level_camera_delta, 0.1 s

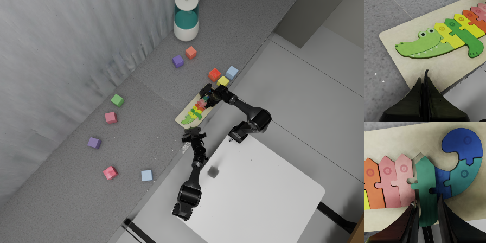R 179 1336 507, -13 98 16, 72 -2 70, 22. L 52 1348 327, -23 63 74, 97 5 25, 0. Camera 1365, 0 96 27, 100 0 0

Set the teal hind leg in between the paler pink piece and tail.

R496501501502496503489 L499502499499499500500
